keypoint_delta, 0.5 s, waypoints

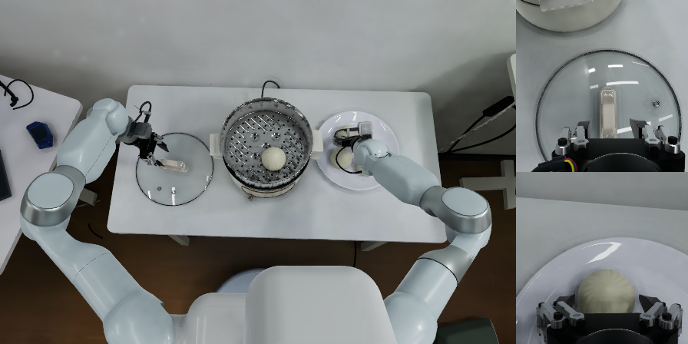R 324 1321 585, -4 82 57, 100 0 7, 89. L -327 1236 466, 30 95 -6, -19 0 -98, 55. Camera 1345, -1 95 32, 100 1 0

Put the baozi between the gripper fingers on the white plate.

R497451487495501496504500500 L500500500499500496501500505
